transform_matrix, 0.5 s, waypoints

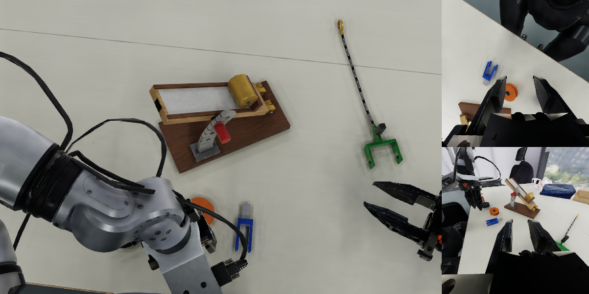R 229 -194 112, 39 91 -17, 92 -39 0, 24. L 141 25 54, -8 -20 -98, -52 84 -13, 43. Camera 59 -22 681, 35 4 -94, 12 -99 0
right matrix: 0.070 0.920 0.385 0.229 0.158 -0.391 0.906 -0.194 0.985 -0.002 -0.173 0.112; gripper: 0.024
left matrix: -0.851 -0.519 -0.081 0.141 -0.497 0.845 -0.198 0.025 0.171 -0.128 -0.977 0.054; gripper: 0.043

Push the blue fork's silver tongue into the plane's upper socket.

right matrix: 0.070 0.920 0.385 0.229 0.158 -0.391 0.907 -0.194 0.985 -0.003 -0.173 0.112; gripper: 0.025
left matrix: -0.996 -0.027 0.084 0.179 -0.029 0.999 -0.017 -0.041 -0.084 -0.019 -0.996 0.052; gripper: 0.035
